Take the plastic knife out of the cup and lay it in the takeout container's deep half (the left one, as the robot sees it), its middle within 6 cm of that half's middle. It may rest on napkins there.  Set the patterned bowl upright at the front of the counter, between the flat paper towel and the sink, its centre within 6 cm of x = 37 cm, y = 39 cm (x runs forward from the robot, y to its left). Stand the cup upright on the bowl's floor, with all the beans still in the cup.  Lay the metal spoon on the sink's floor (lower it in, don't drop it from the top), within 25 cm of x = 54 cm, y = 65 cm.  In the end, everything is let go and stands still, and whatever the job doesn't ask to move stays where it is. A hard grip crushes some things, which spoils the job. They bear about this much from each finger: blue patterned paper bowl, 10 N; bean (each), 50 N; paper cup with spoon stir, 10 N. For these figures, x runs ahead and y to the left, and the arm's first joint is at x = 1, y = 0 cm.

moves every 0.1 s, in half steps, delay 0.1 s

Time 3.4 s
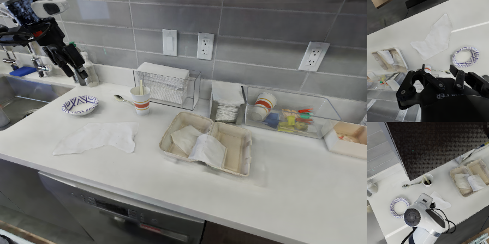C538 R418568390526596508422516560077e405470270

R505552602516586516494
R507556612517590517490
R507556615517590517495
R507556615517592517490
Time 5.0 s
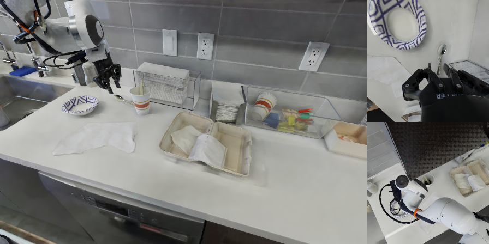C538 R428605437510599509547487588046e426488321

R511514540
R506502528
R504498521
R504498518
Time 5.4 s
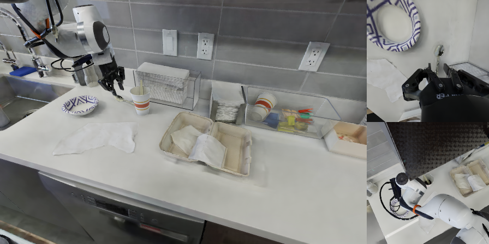C538 R429607439509599510547487587046e427491324

R506498517
R507498516
R507500516
R506500511
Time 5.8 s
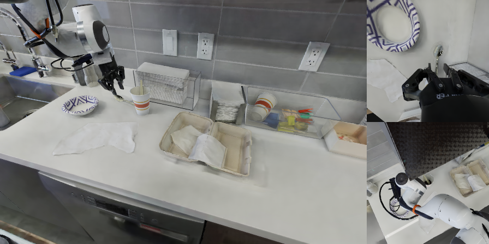C538 R429606440510599510547486587046e427492325

R503502508
R501502504
hold
hold
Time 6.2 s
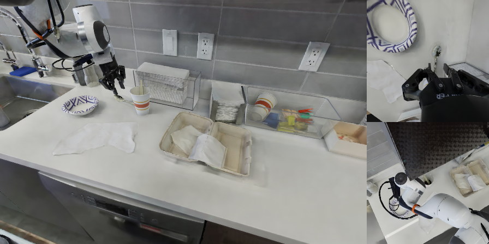C538 R429607442511599511547485587046e427492326

R501498496
R501498496
R501498496
R501498496
R500498497
hold
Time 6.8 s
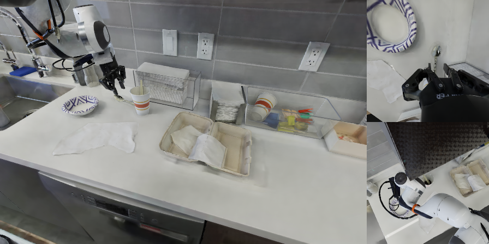C538 R429607442511599511547486587046e427493326

hold
R503510500500500500488
R507520501500500500488
R513546504500498500491
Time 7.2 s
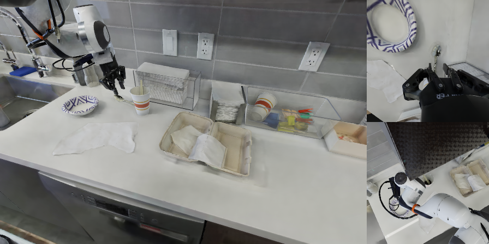C538 R430607442511599510547486587034e427493326

R520568509
R517574514
R513570518
R507554521506496503500
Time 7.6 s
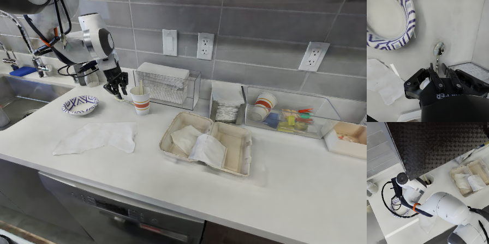C538 R433616441512599508547487588034e428496329

R501540521507498501500
R499524521507498501500
R499516518506498500500
R497510517
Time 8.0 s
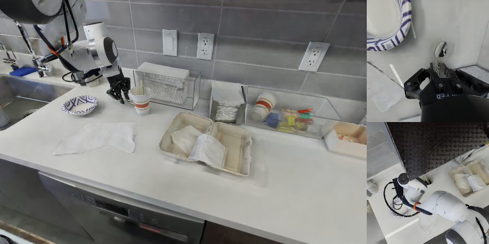C538 R434621442512599509546487588034e429499331

R497506514
R497506514
R499506513
R499506510
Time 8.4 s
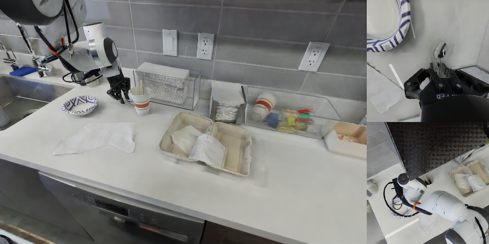C538 R433621443512599510546486588034e429499332

R499506507
R499502504
hold
hold
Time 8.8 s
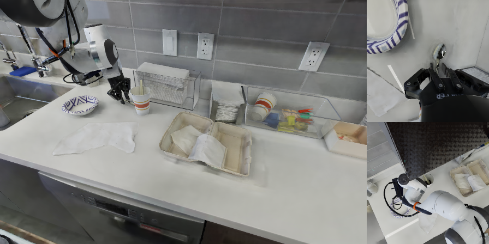C538 R433622444511599511545485588034e429500332

hold
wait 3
R500500497500500500466
R500500497500500500466
R500500497500500500469
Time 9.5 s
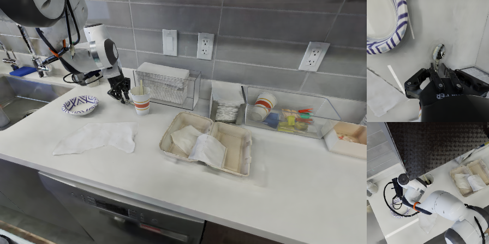C538 R433621444511599511545485588021e429500332

R500500497500500500480
R500500497500500500490
R500500497500500500492
R500500497500500500492
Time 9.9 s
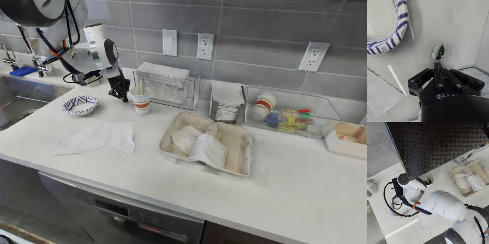C538 R433621444511599511546485588008e429499332

R500500497500500500492
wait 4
R499488499
R499476499
R484446501
R470418504
R453408504
R441408503
R446430500494502503492
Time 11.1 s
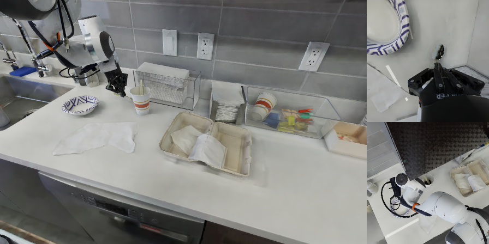C538 R429611446513598514544482588008e427497330

R458450497493502504492
R475472494493502504492
R484482496494502506492
R490488496494502506492
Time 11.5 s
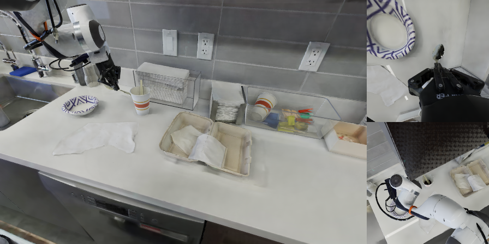C538 R425606446513598513544482588008e425494328

R492488494494502506492
R492488494496502504492
R493488496496502504492
R493488496496502504492
R493488496496502504492
R493490496494502503492
R494492497
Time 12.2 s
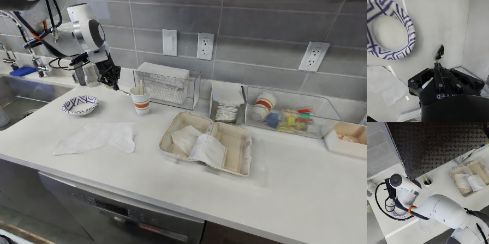C538 R424606446512599512546484587008e425494328

R497494497
hold
hold
hold
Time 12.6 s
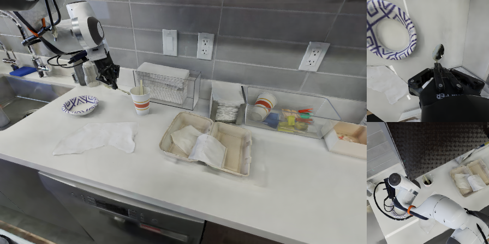C538 R423605446512599511546485587008e424494328

hold
hold
hold
hold
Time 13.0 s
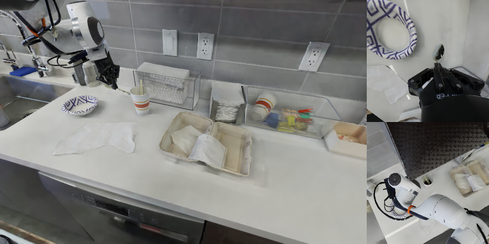C538 R424605446512599511546485588008e424494328

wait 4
R480502500
R463502500501498501492
R415502497501494501492
R376504494501492501492
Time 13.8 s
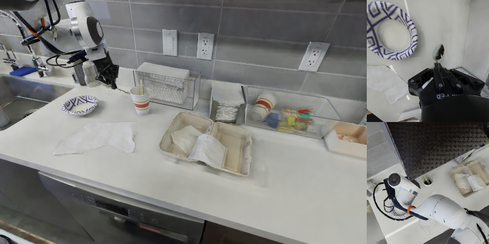C538 R420604446510599511544485588008e423494328

R337504490501492501492
R316504488501492501492
R312504487500494500492
R316506488501494499492
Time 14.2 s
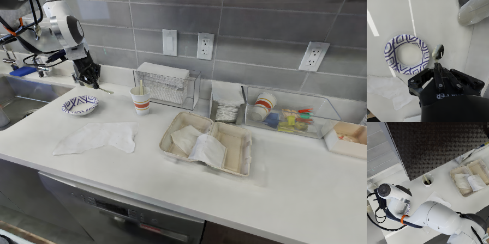C538 R390604443507599512538487592008e415494329

R322506494501494499492
R323506501504494499492
R325508508504494499492
R325510511503494497492
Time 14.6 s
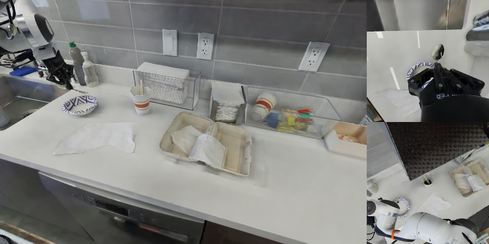C538 R365603440505599512533487593008e407496330

R322512514503494497492
R319512517504494499492
R318516518506494497492
R316518519506494497492
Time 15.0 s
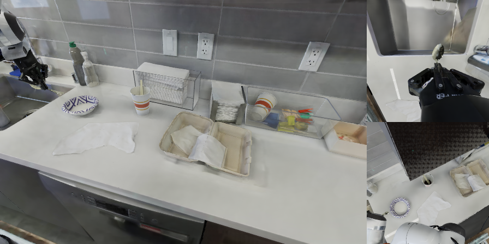C538 R337603438503599512528488595008e397502333

R332556524506494497492
R346592527506496497492
R397644532506500497492
R441680537506504497492
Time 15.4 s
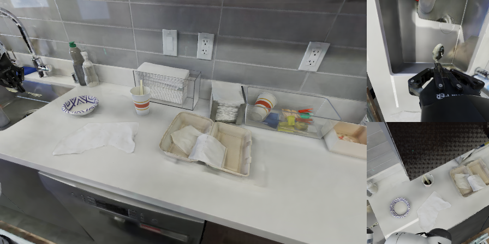C538 R313611436501599511523489597008e386514338

R474700540507506496492e438644531
R489704542508504497492e445646524
R489692540510504499492
R479676532511502500492
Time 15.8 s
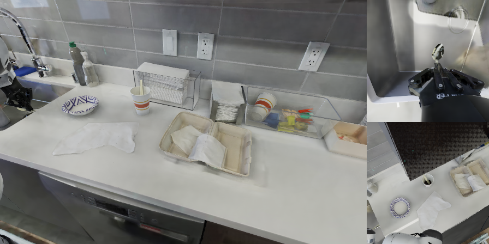C538 R314640438504599510524490597008e379531342

R474638528510502501492
R474606528510500501492
R476574527510500501492
R477554528511500500492
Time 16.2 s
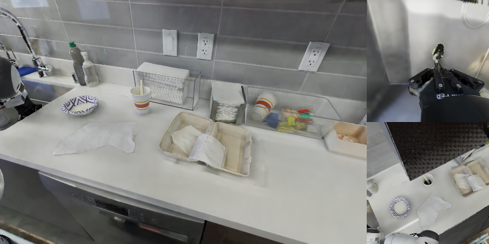C538 R313659438503599510525490596008e376546343

R479536524511498500493
R480526520511498500492
R482516518508498500523
R483510517508498500523e479526487
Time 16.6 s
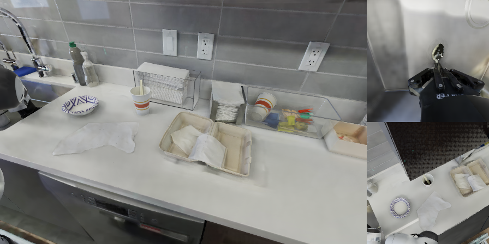C538 R312663440503599511526489596009e375552343

R484508516508498500521e479522487
R484508513508496497512
R483508511508496497500
R484510507507496499500
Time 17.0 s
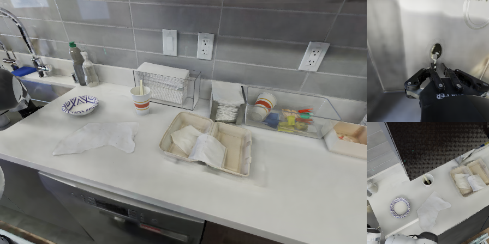C538 R312663441504599512525487596031e373553342

R492510506
R500506506
R506502506
R504498504
